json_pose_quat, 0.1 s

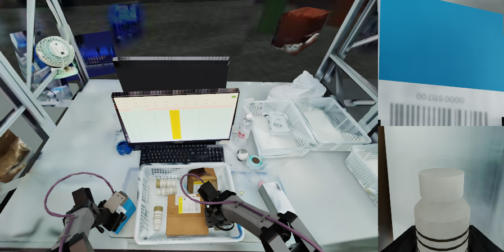R 196 -126 31, 11 -7 -99, 9 -99 8, 37. L 218 287 48, 37 -24 -90, -53 -85 1, 60. Camera -55 -6 880, 68 0 -73, -1 -100 0
{"right": {"position": [0.196, -0.126, 0.031], "rotation": [0.035, 0.997, 0.046, 0.053], "gripper": 0.037}, "left": {"position": [0.218, 0.287, 0.048], "rotation": [0.068, 0.936, -0.269, 0.218], "gripper": 0.060}}

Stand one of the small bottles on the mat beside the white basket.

{"right": {"position": [0.195, -0.128, 0.029], "rotation": [0.037, 0.997, 0.047, 0.047], "gripper": 0.032}, "left": {"position": [0.219, 0.285, 0.048], "rotation": [0.074, 0.933, -0.272, 0.225], "gripper": 0.054}}
